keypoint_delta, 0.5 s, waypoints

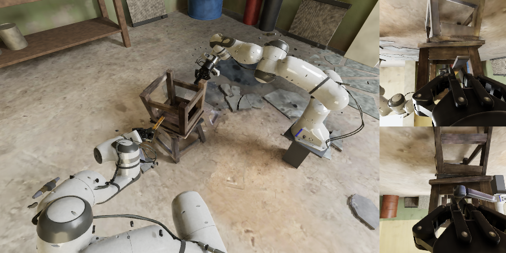R 49 835 1167, -58 51 -64, 74 0 -67, 16. L -208 821 709, 47 43 77, -85 -1 53, 19. Camera 1214, 0 74 67, 100 0 0

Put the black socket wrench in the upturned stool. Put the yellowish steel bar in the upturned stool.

R488490493508492488493493502 L499499502509507490489506503
